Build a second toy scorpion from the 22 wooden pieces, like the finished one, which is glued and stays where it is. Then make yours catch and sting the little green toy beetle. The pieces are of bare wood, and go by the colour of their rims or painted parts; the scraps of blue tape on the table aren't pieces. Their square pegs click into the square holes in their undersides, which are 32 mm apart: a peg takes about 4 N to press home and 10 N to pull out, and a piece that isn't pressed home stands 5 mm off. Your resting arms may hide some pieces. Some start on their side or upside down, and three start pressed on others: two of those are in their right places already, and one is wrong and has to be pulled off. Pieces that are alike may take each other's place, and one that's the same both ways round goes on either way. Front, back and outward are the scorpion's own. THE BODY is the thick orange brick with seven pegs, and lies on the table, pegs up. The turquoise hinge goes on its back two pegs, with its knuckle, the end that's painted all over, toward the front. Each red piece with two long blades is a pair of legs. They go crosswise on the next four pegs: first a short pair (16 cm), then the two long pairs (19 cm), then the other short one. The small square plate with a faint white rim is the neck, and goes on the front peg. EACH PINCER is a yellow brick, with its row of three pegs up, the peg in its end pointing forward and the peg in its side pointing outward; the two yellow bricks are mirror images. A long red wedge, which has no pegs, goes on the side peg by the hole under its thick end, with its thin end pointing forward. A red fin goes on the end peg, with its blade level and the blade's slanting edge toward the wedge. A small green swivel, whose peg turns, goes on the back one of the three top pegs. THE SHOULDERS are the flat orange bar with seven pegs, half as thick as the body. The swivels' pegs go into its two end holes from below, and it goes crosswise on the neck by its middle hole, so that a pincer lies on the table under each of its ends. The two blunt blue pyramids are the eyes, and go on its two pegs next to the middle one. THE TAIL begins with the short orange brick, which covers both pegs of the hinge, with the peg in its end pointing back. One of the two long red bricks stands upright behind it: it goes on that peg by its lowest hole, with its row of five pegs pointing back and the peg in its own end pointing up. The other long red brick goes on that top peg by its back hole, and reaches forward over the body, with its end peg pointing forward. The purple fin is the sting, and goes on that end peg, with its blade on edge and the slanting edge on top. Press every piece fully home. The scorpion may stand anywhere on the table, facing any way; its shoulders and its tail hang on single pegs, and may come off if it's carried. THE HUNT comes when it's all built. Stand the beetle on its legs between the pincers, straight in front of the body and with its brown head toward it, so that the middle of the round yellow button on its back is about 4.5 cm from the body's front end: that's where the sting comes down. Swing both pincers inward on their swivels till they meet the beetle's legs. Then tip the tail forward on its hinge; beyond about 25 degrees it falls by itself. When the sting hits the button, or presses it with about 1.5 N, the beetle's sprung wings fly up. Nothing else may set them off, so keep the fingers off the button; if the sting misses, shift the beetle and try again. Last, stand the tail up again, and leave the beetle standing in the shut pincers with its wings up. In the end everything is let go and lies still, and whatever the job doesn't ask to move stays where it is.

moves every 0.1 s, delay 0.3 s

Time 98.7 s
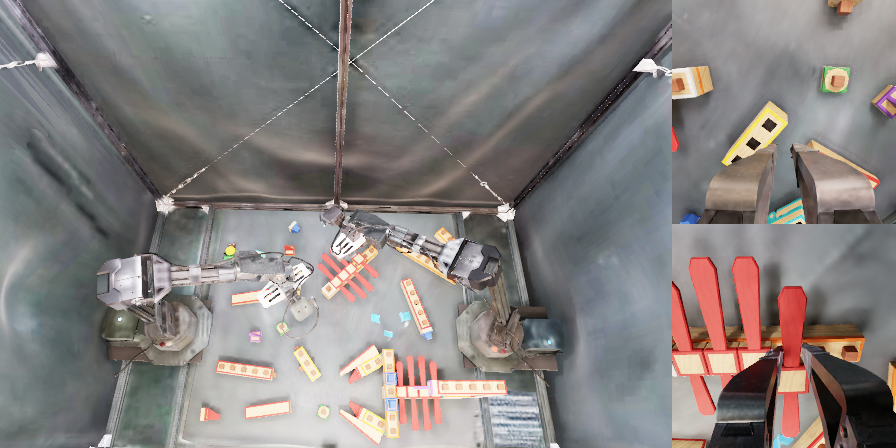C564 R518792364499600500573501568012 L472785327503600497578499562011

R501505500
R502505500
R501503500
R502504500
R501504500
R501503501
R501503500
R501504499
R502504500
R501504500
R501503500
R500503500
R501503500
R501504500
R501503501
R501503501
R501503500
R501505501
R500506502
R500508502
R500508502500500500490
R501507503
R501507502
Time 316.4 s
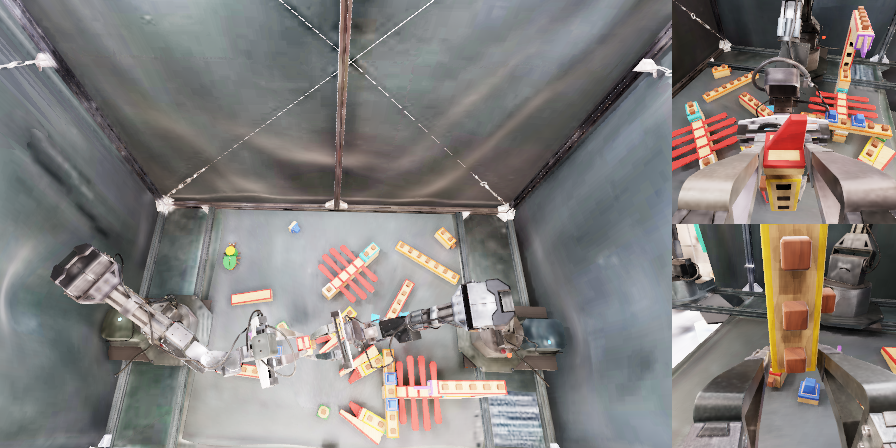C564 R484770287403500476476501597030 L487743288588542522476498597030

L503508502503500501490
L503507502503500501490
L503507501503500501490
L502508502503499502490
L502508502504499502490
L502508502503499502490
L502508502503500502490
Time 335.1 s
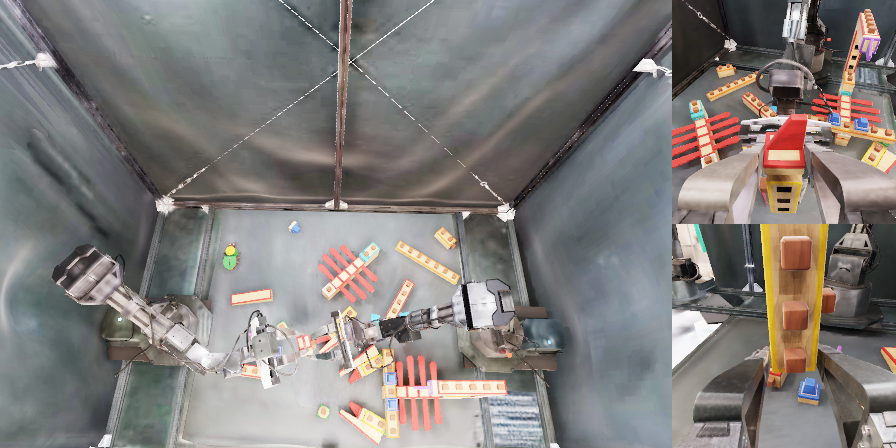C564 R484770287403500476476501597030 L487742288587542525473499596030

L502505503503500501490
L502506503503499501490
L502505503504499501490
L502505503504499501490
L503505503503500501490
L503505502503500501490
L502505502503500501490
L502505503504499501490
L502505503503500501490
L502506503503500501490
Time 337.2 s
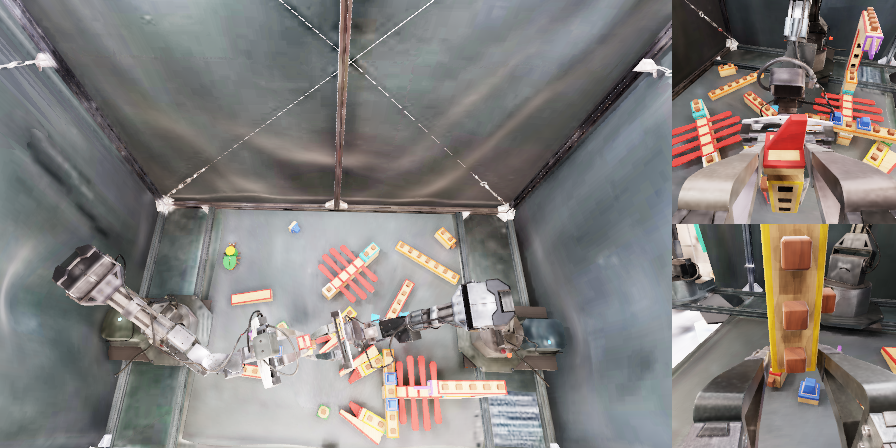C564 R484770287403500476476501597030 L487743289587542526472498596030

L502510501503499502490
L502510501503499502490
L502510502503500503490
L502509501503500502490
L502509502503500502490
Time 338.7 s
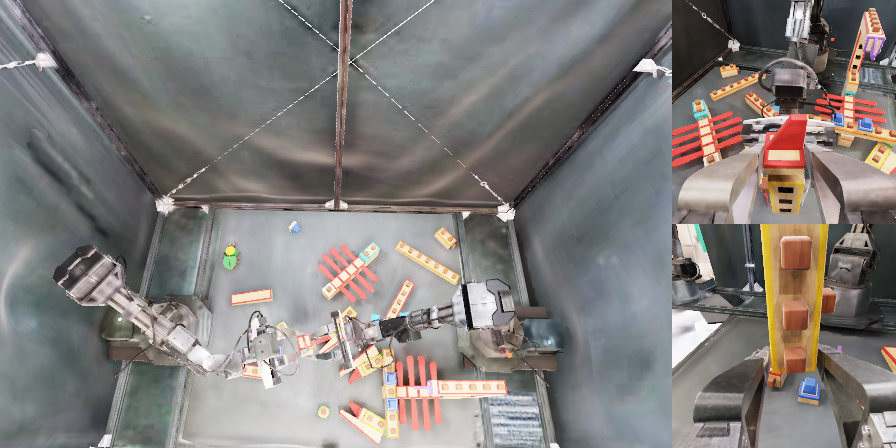C564 R484770287403500475475501597030 L487743289587542527471498596030

L502510502503499503490
L502509502503499502490
L502510502503500502490
L502509501503500502490
L501510502503499503490
L502510502503499503490
L502510502503499502490
L502509502503500502490
L501507501503500502490
L500505502503500501490
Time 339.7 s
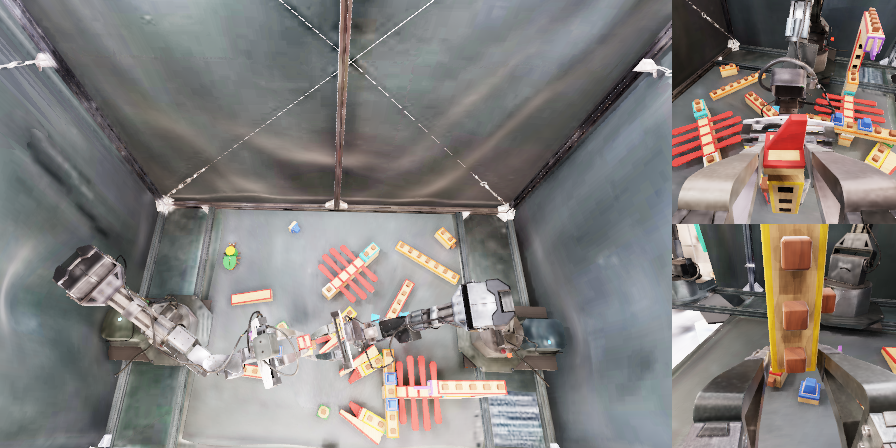C564 R484770287403500475475501597030 L487743289587542527471498596030

L500502501503501501490
L499501501503501500490
L500502501503501500490
L500504500504501501490
L501506500504500501490
R500502500 L501508500504500502490
L502509500504500502490
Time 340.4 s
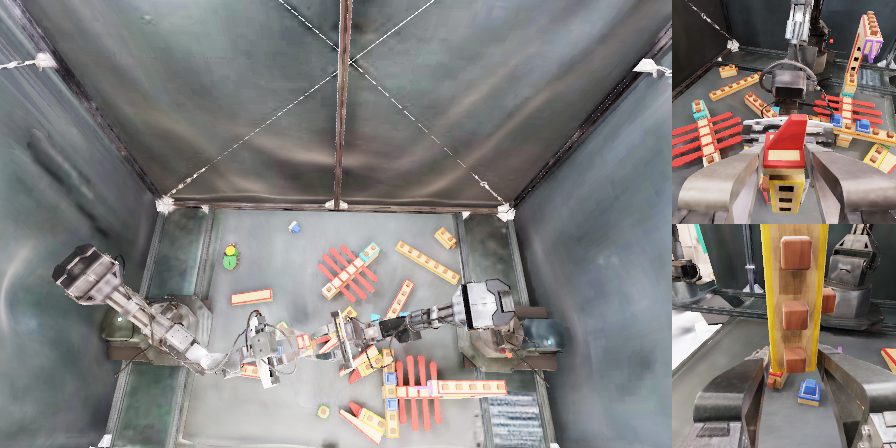C564 R484769287403500475475501597030 L487742289587542526472499596030

L502511501504499502490
L502511501504499502490
L502509502504499502490
L502509501504500502490
L502508501503500502490
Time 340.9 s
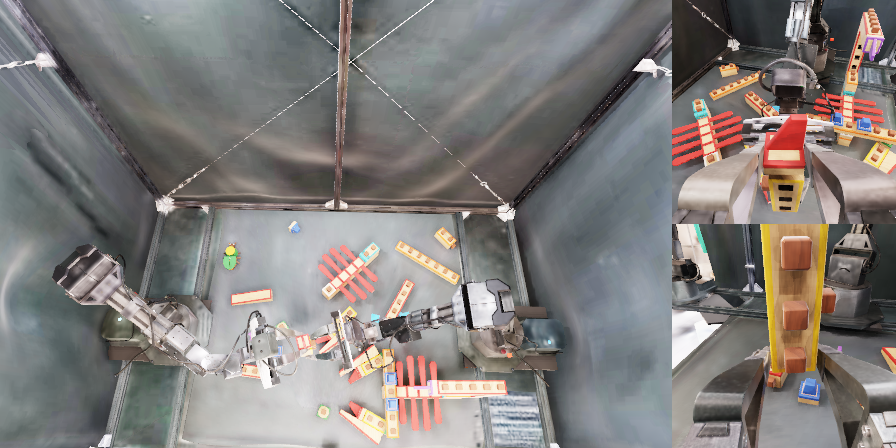C564 R484770287403500475475501597030 L487742289587542527471498596030

L503508501503500502490
L503508502503500502490
L502509501503500502490
L502508501504500502490
L502508501504500501490
L502509502504500502490
L502508502504500502490
L502508502503500502490
L502508502503500502490
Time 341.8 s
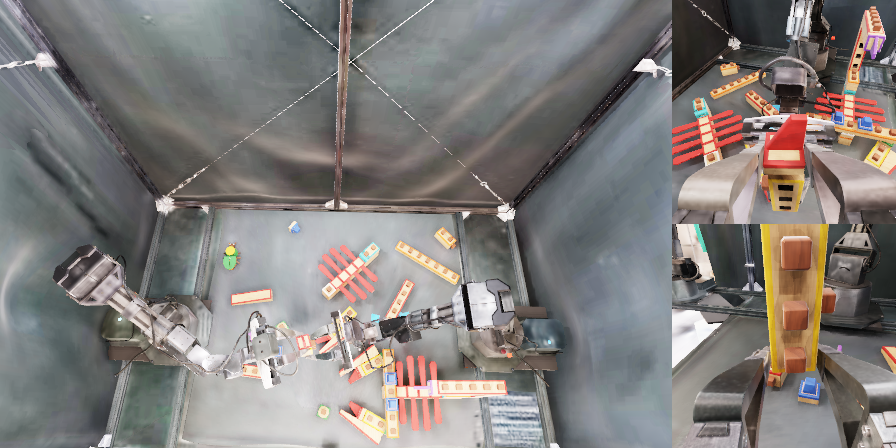C564 R484770287403500476476501597030 L487743289586542527471498596030

L502509502503500502490
L502508502504500502490
L502509503504499502490
L502508502503499502490
L502509502503499502490
L502509502503500502490
L502508503503499502490
L502508502503499502490
L502509502503500502490
L502508503503499502490
L502508502503499502490
L502508502503499502490
L502508502504500502490
L502509502503500502490
L502508502503499502490
L502507502503499501490
L502506502503500501490
L502505500503501501490
L502503500503502500490
L502501499502503500490
L502501500503502500490
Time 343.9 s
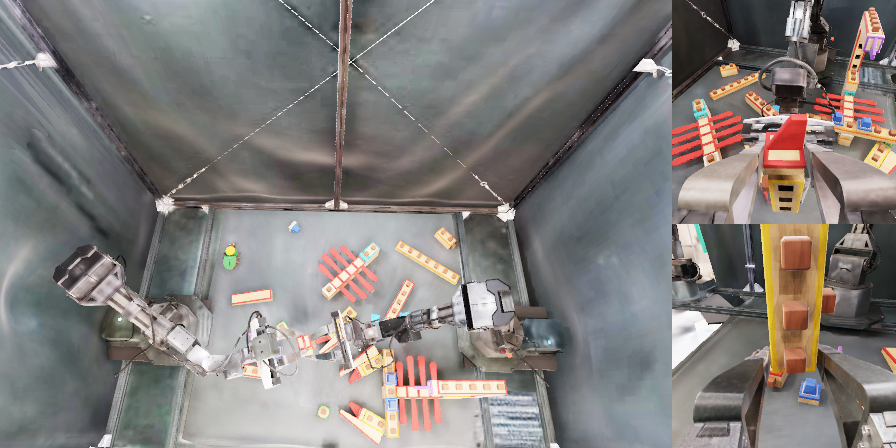C564 R484770287403500475475501597030 L487743288587542527472498596030

L501504501503501501490
L502506503503500501490
L502508503504499502490
L502510504504498502490
L502511504504498502490
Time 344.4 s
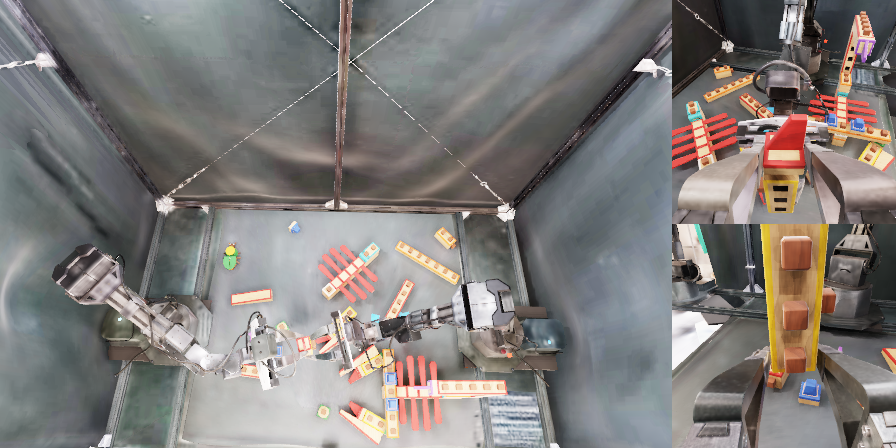C564 R484770287403500475475501597030 L487742287588542524474500597030

L502510503504499502490
L502509503504499502490
L502510503504499502490
L502510504504498502490
L501510504504498502490
L501509502503499502490
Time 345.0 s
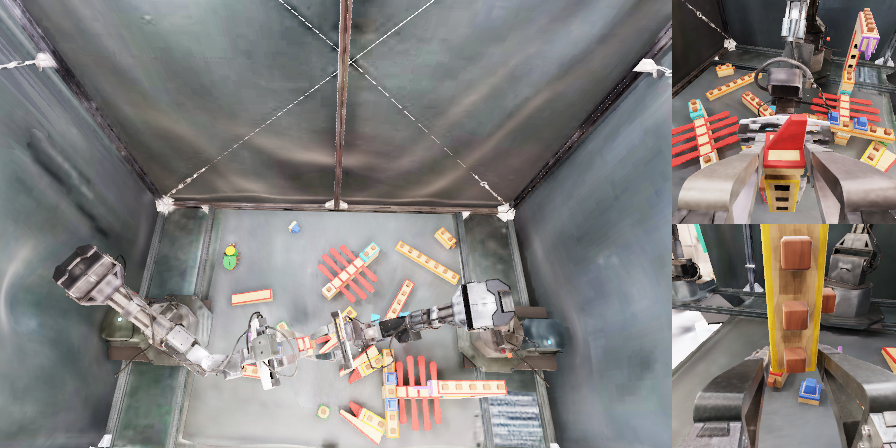C564 R484770287403500475475501597030 L487743288587542525473499596030

L502507502503500502490
L502507502503500501490
L501507503503499501490
L502507502503500502490
L502507502504500502490
L501508502503500502490
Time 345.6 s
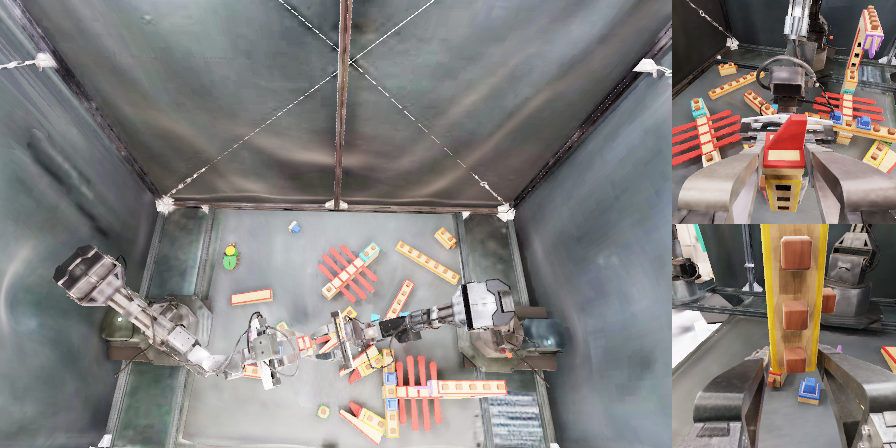C564 R484770287403500476476501597030 L487743288587543526472498596030

L501507501503500501490
L502507502503499501490
L502507502504500501490
L502506502504500501490
L502507502504500502490
L501507502503500502490
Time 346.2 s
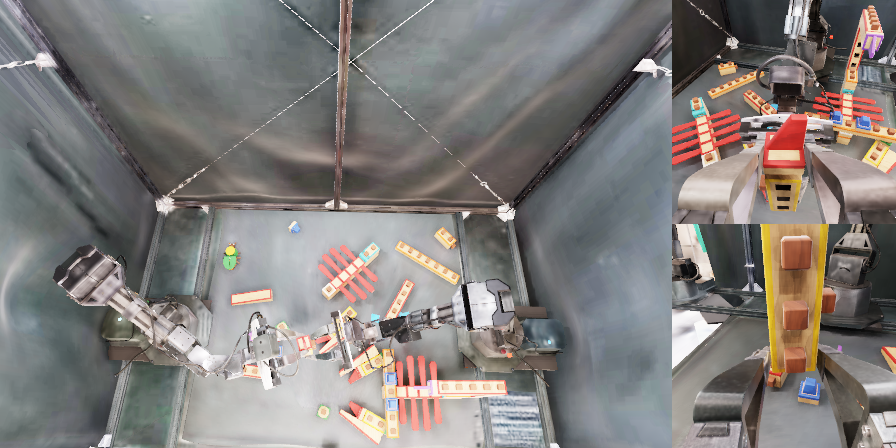C564 R484770287403500476476501597030 L487743288587543526472498596030

L502507501503500502490
L501508502503499501490
L501507503503499501490
L502506502504500501490
L502507502504500501490
L502508502504500502490
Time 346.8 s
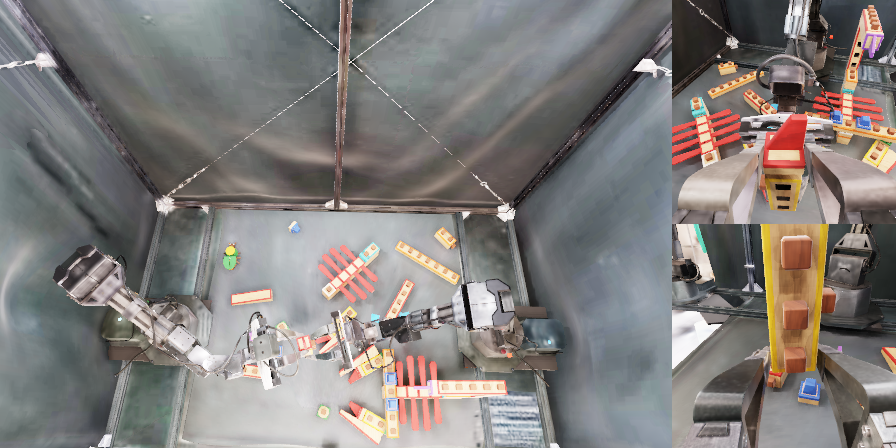C564 R484770287403500476476501597030 L487743288586543526472499596030

L502507502504500502490
L502506502504500501490
L502506502504500501490
L502507502503500501490
L502506502503500501490
R499494501499500502490 L501511503504499502490
R498490501 L500515502504499503490
R497486501499500503490 L500519502505500503490
R497483501499500504490 L500522503506500503490
R497480502499500505490 L500524503505499505490
R497478501499500506490 L500525504503499507490
R496476502499500506490 L500525504501499506490
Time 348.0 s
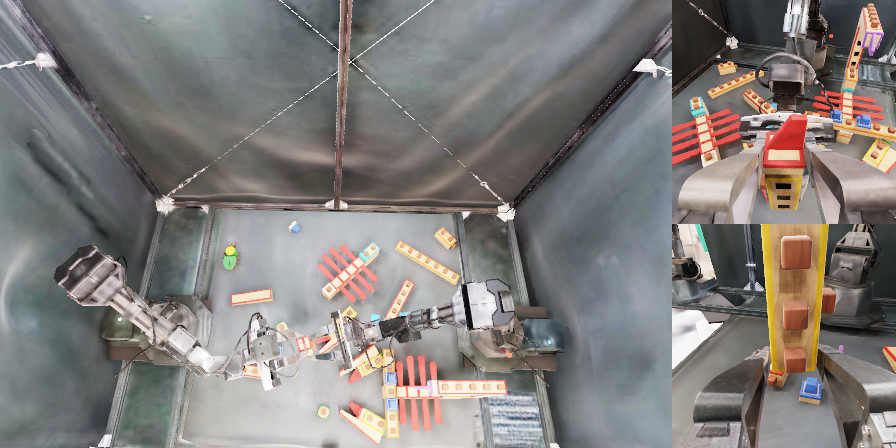C564 R484770286403501475475501597030 L487744288587542526472498596030

R496475502499501506490 L500526506500498505490
R496475503499501506490 L499524505501498503490
R496476503499501507490 L496524505504498502490
R496474503499501507490 L496524503505499504490
R496474502499501507490 L496522502505499507490
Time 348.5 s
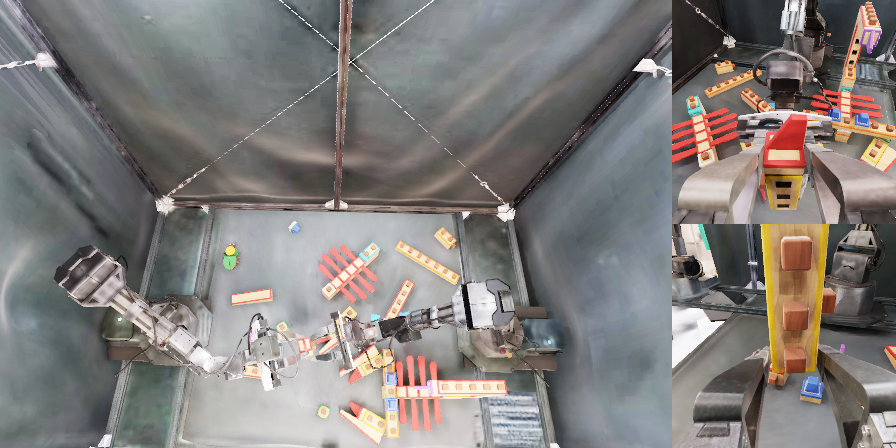C564 R484770286403501474474501597030 L487746287587542525473499596030

R497475502498501507490 L498522503504498507490
R496474502498501507490 L499523504504498507490
R497475502498501507490 L499522503504499506490
R497474502498501507490 L499523503504499506490
R497475502498501507490 L498522503504499506490
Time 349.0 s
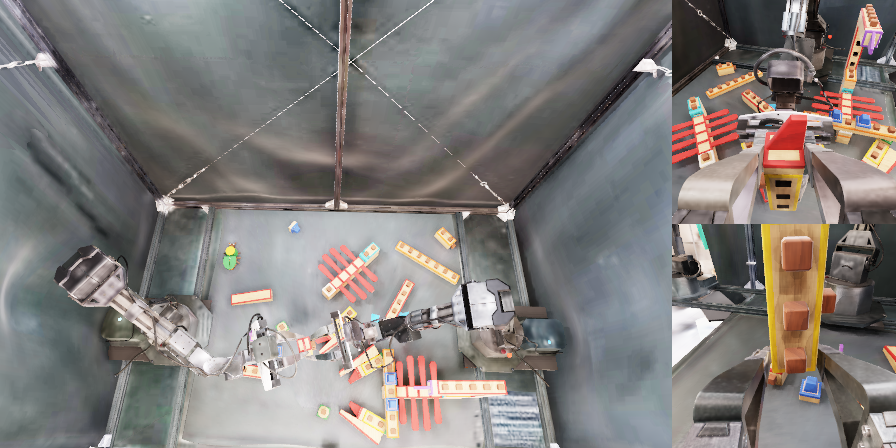C564 R484770286403501475475500597030 L487746288587541526472499596030

R496475502498501507490 L498523503504499507490
R497475502498501507490 L498523503504499507490
R497475502498501507490 L499523503503499506490
R497474502498500507490 L499522503503499506490
R497475502498500506490 L499522503503498506490
R497474501498500507490 L498523503503498506490
R497475502498501507490 L498523503504499506490
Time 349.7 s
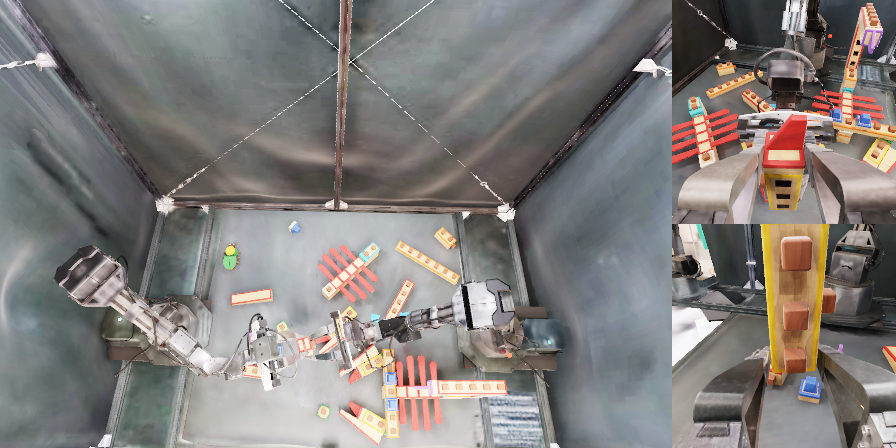C564 R484770286403501475475500597030 L487746288587541526472498596030

R496474501498501507490 L498522503504499506490
R496474502498501507490 L498523503504499506490
R496474502498501507490 L499522504504499506490
R497475502498501507490 L498523503504499506490
R496473501498501507490 L498523503504499506490
R497475501498501507490 L499522503504499506490
R497474501498501507490 L499522503503499506490
R496475502498501507490 L499522503503499506490
R497477502498501506490 L499521503503499505490
R497478501498500506490 L499520503502499505490
R497477502498501506490 L498522503502499505490
R497475502498501507490 L498523503502499505490
R496472502498501507490 L498525504504499505490
R496469501498500508490 L498527503506499505490
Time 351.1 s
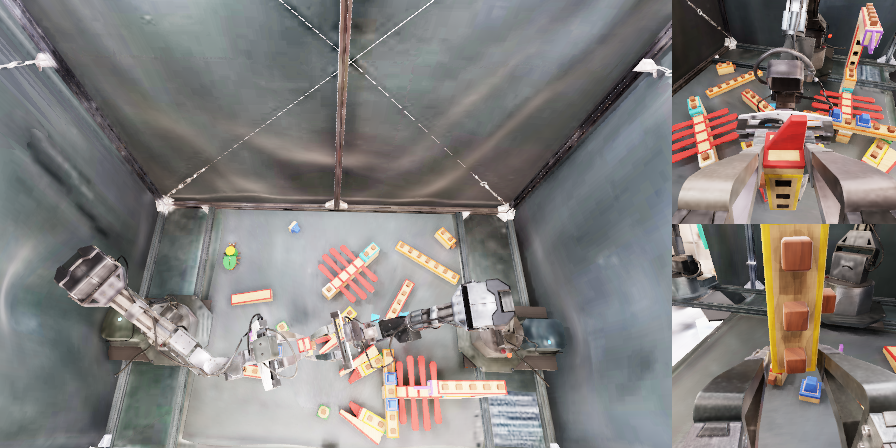C564 R484770286403501475475500597030 L487746288587541526472499596030

R496467502498501509490 L498529505504499508490
R495464502498501509490 L498531506502498511490
R495463502498501509490 L498531506502498511490
R495464502498500509490 L496531505500498508490
R495463502498500510490 L495531504498498506490
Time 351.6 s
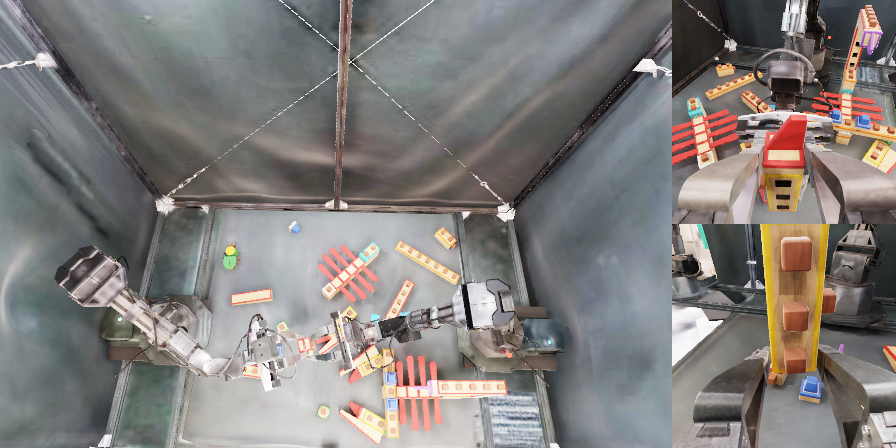C564 R484770286403502475475500597030 L487746288588541526473498596030

R495462502498501510490 L494530502500498503490
R495462502498501510490 L493529501503498502490
R495462503499501510490 L495529502505499505490
R495463503499501510490 L497529504505499509490
R495462503499501510490 L498529504504499510490
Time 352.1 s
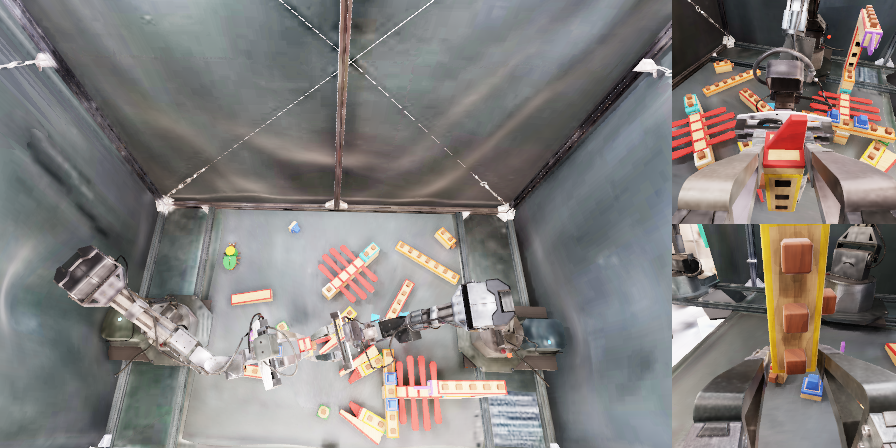C564 R484771286403502474474501597030 L487747288588541525472502596030

R495462502498501510490 L497530503503499509490
R495462502498501510490 L497530503503498508490
R495462502498501510490 L497529503503498508490
R495462502498500510490 L497530503503499508490
R495462502498500510490 L497530504503498508490
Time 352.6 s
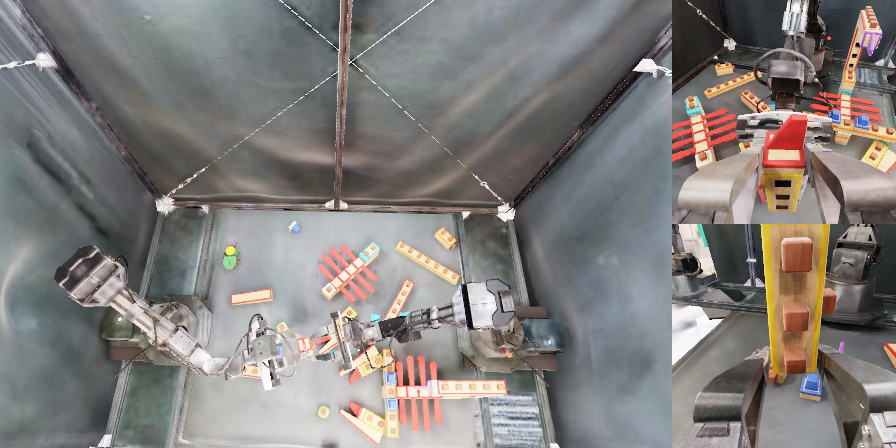C564 R484771286403502475475501597030 L487747288588540525472500596030

R495462502498501510490 L497530503503498508490
R495462503498501510490 L497529503503498508490
R495462503498501511490 L497530504503498508490
R496467503499501509490 L498526503503499507490
R497473502499501508490 L499522503503499507490
R497478502499501507490 L499519503503499506490
R498482502498500506490 L499516502503499505490
R498482502498501506490 L499518503502499505490
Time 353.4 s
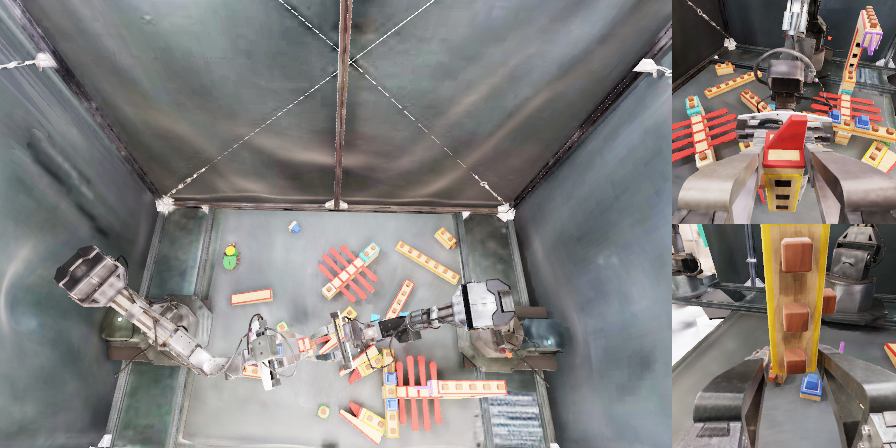C564 R484771286403502475475501597030 L487747288588540525472500596030

R499485502499501505490 L499516502502499505490
R499489502499501504490 L500514502502499504490
R499490502499500503490 L500513502502499504490
R500493501499500503490 L500511502502499503490
R500497502499501502490 L501510502502499503490
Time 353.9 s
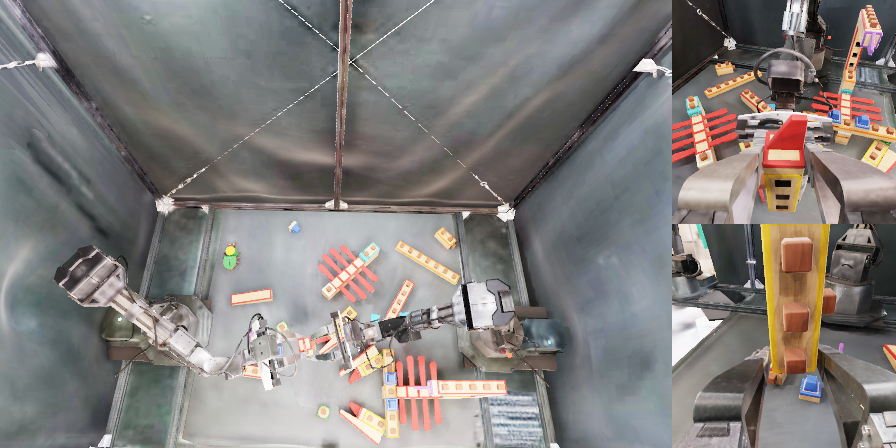C564 R484770286403502475475501597030 L487746288588541525472500596030

R501498502 L501509502502499502490
R501499502 L501508502502499502490
R501501502499500500490 L502506502503499502490
R501502503 L502507503503499502490
R501501502 L501508502502499502490
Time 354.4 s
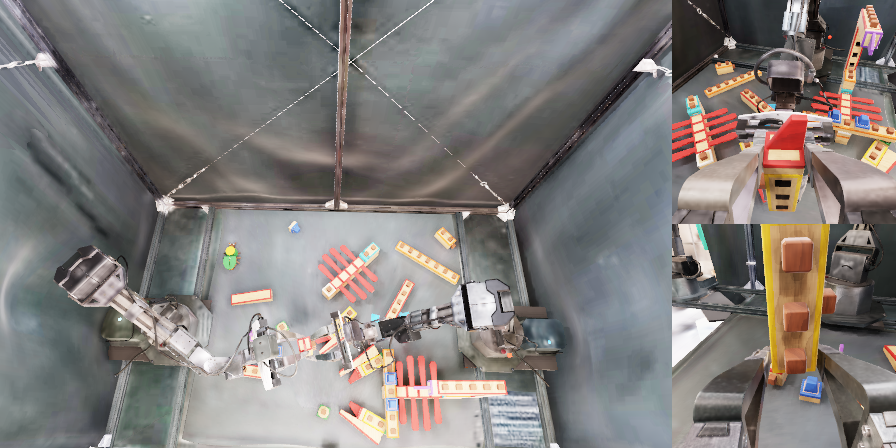C564 R484770286403501475475501597030 L487746288588541525472500596030

R501502503 L502507502503499502490
R501501503 L501507501503499502490
R501502502 L502507502503499502490
R500500502 L502507502503500501490
R501501502 L502507501
R501501502 L501507502502500502490
R501501503 L501508502503499502490
R501501502 L501507502503499501490
R501502502 L501508502503499502490
R501501502 L501506502
R501501502 L501507501503500502490
R500500502 L502507501
R501501502 L502507502503500502490
R501504502 L503504502502499501490
R501507502500501499490 L503502502
R501508502 L503500501502500500490
R501512502500501497490 L503500502
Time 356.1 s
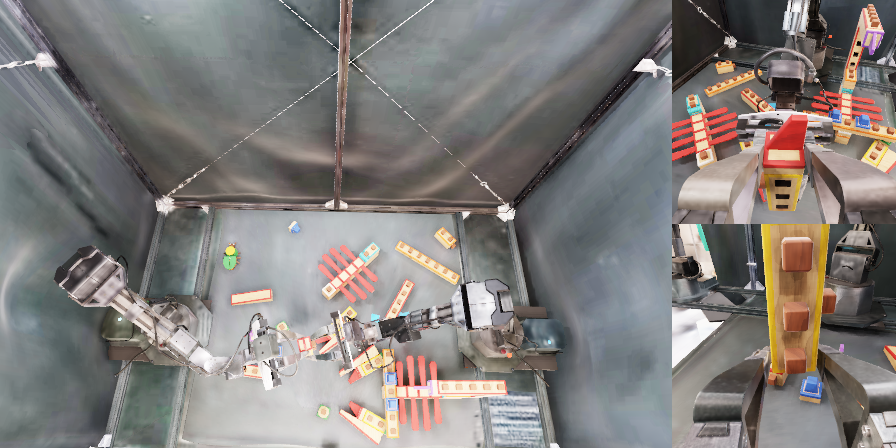C564 R484770286403501475475501597030 L487746288587542525472500596030

R502514502500501496490 L504497501503500499490
R502514502501501496490 L503497501
R502515502501501496490 L504495501503500499490
R502517502501501495490 L504494501503500498490
R502517501500500495490 L504495501503500498490
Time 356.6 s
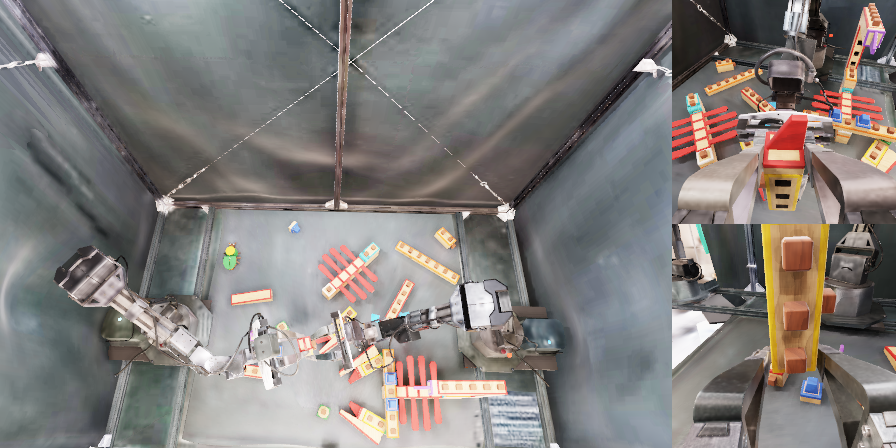C564 R484771286403500475475501597030 L487747288587542525472501596030

R502516502500501495490 L504494501503500498490
R502515502501501495490 L504495501503500498490
R502516502501501495490 L504495501503500498490
R502516502501501495490 L504495501503500498490
R502516501501500495490 L504494500503500498490
R502515502501501495490 L504495501503500498490
R502516501501500495490 L504494501503500498490
R501511501501500496490 L504498501
R500506502500501498490 L503501501503500500490
R500504502 L503502501503500500490
R500501501 L503504501503500500490
R500503501 L503504501503500500518
R500503502 L503503502504500500518
R500504501 L502503502504500500515
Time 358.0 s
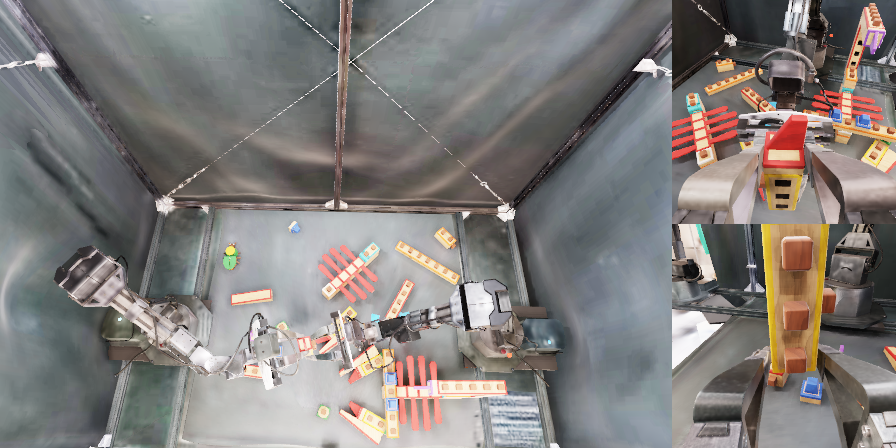C564 R484771286403499475475501597030 L487747288587542526472501596030

R500502501 L502503501503500501500
L502504501503500501500
L502504501503500501500
L503504501503500500500
L502499501503500500500
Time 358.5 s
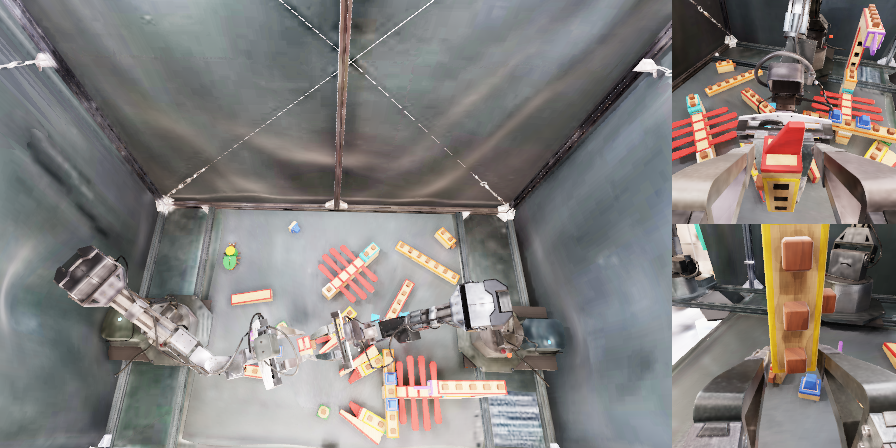C564 R484771287403501475475501597030 L487746288587542526472501596046

L502494501503500500500
L502485501503500501500
L502477501
L502469501
L501463502501499500500
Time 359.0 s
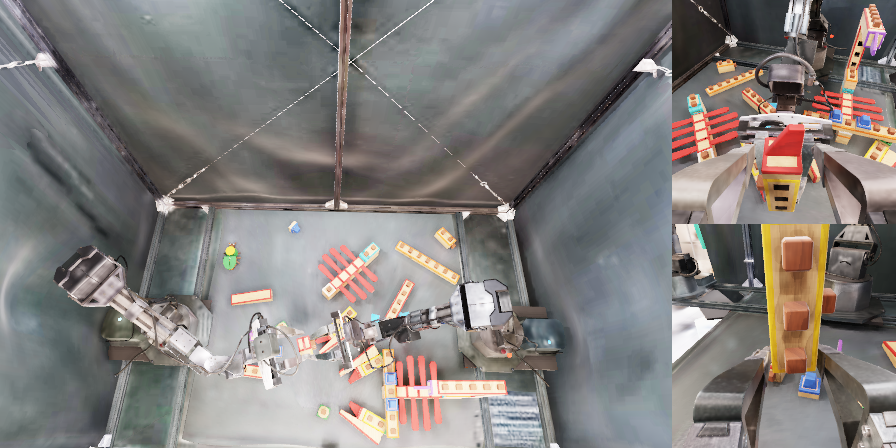C564 R484772287403502476476502597030 L487745288587542526472500596046

R500498500 L503460507500497500500
L505461511499495499500
L506467513499494499500
L505483526502492505505
L503495538505491511506
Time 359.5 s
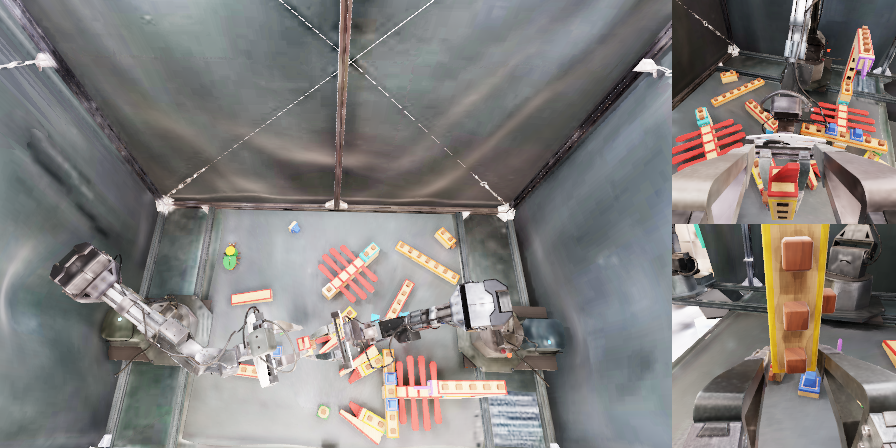C564 R484772287403502476476502597030 L487730289587543526471501596046

L503502535505491511500
R500498500 L501513533505492513500
L499522531506494516500
R500498499 L499520527505495514500
L498523528504496514505
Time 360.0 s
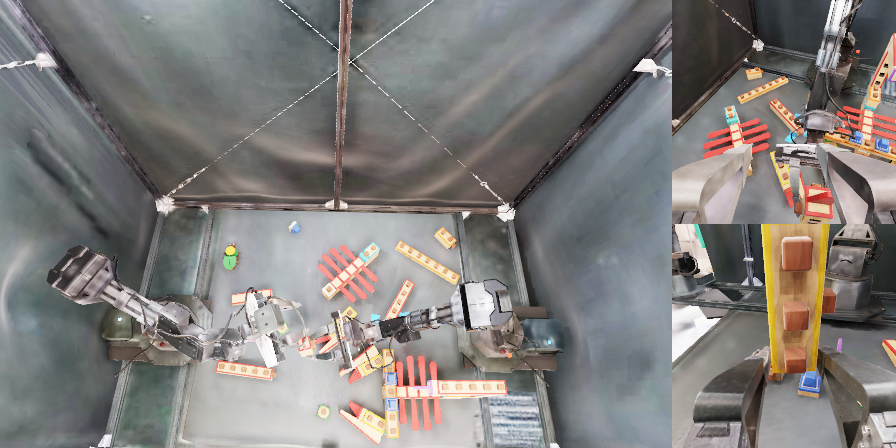C564 R484772287403502476476502597030 L487724300579550535462496592052

L495528528504497516505
L496525524504497514500
L494529526503497516500
L491534526503498519500
L492531524502498517500
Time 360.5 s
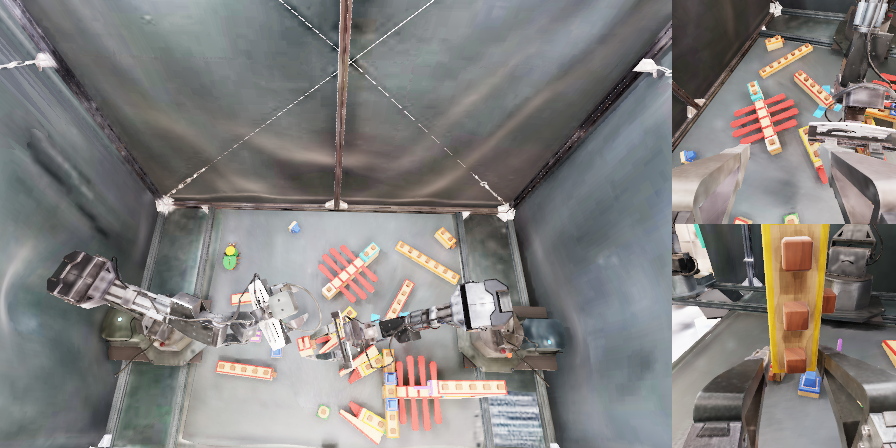C564 R484772287403502476476502597030 L485732311565563541459484590056

L489533523501498517500
L487537523500500518500
L488534521500500516500
L486536521499500516500
L483539520498501518500
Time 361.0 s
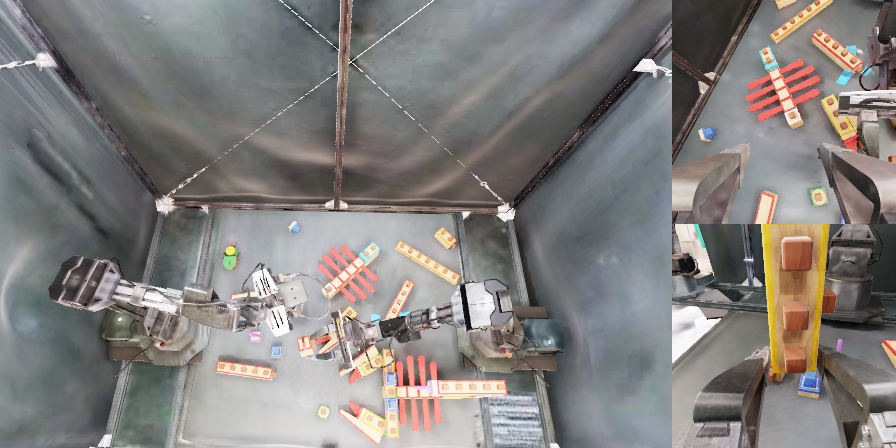C564 R484772287403502476476502597030 L481742319550576542464475590056

L484535518497500516500
L482536518496500516500
L480540516494502517500
L481536515495501515500
L480537513494501515500
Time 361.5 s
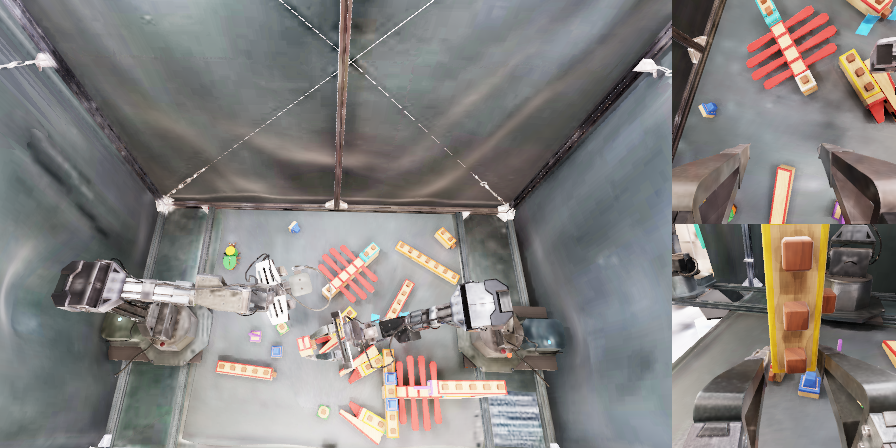C564 R484772287403502476476502597030 L475754326534587537471472592056

L478540512492502515500
L481533510493502512500
L479534510492501511500
L477537508490502512500
L475539506489502512500
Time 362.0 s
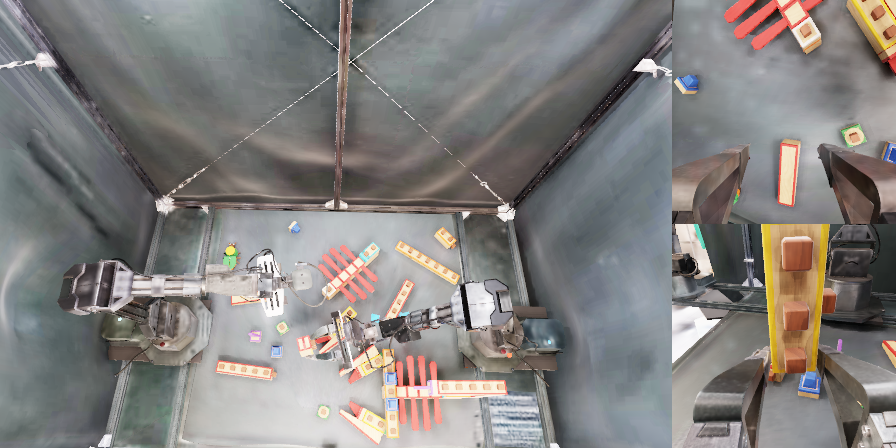C564 R484772287403502476476502597030 L467768331518595527480477595056

L474538507488501511500
L477537504488501509500
L478537502489501509500
L482535501491500507500
L485532500493500505500
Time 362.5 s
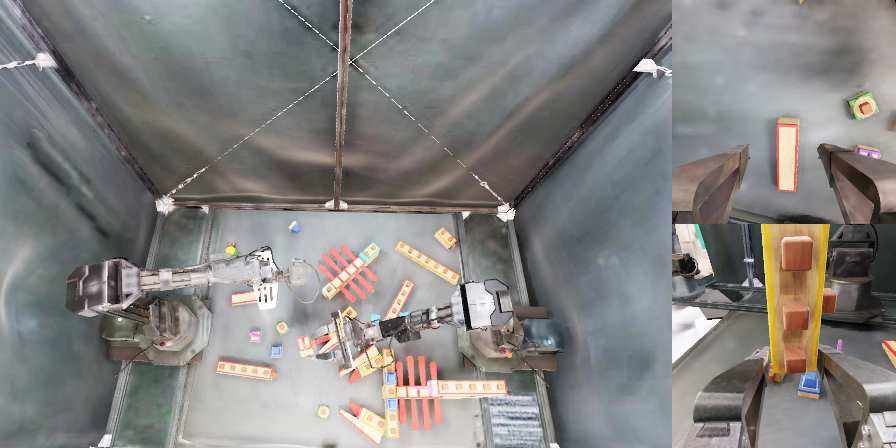C564 R484772287403502476476502597030 L459780333506599511487490599056

L489525500496500504500
L491522501498500503500
L493521500499500503500
L494520501499500503500
L493516501499500504500
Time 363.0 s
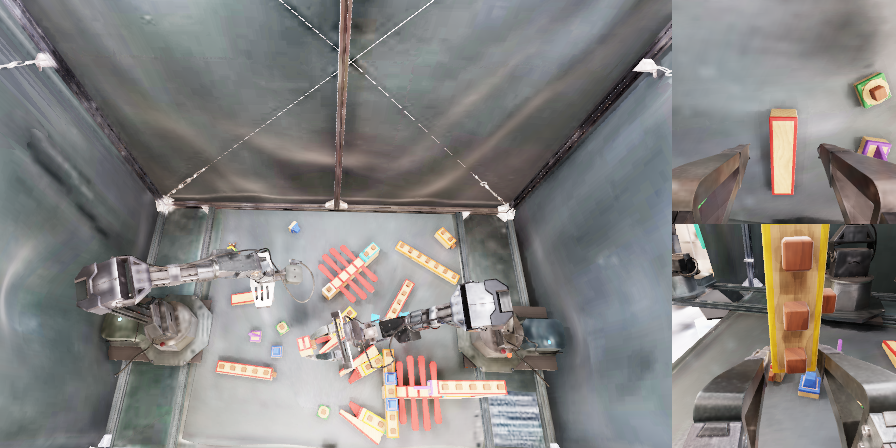C564 R484772287403502476476502597030 L454791333502600501487499599056

L493514501499500504500
L493515500499500503500
L493516501499500503500
L494513501499500503500
L493513501499500504500
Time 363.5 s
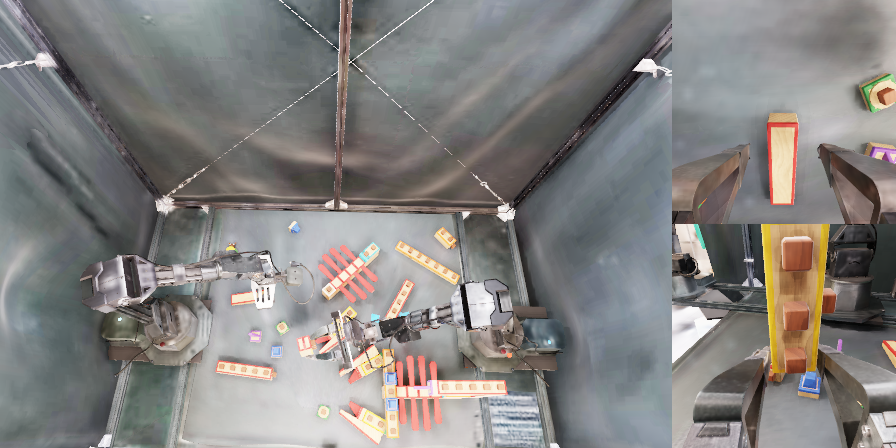C564 R484772287403502476476502597030 L454795333502600500487500599056

L493513501500500503500
L492512501500500503500
L493509500500501503500
L493508500499501504500
L493508500499500504500
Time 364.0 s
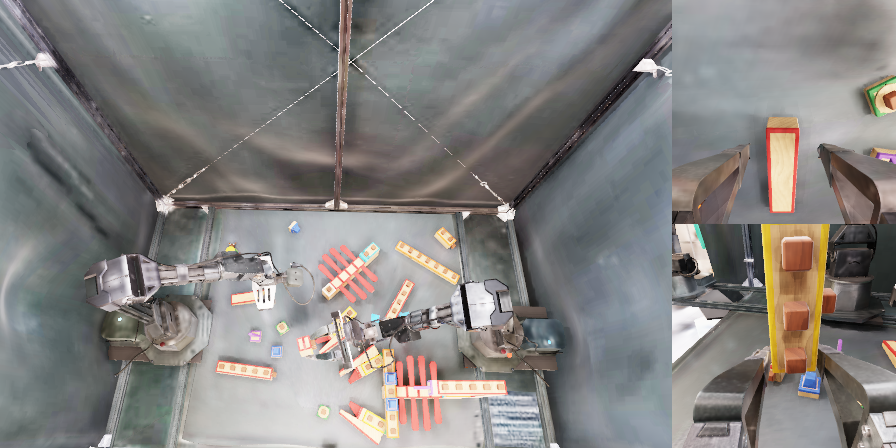C564 R484772287403502476476502597030 L454798334502600500487500599056

L494507500499500503500
L494506501
L494507501
L494506501
L494507501
L494507500500500503500
L493506501500500503500
L494507501500501503500
L493507500499500503500
L493506500500500503500
L493507500499500503500
L493507500499500503500
L493507501500500503500
L494506501
L493507500500500503500
L494506501500500503500
L493507500499500503500
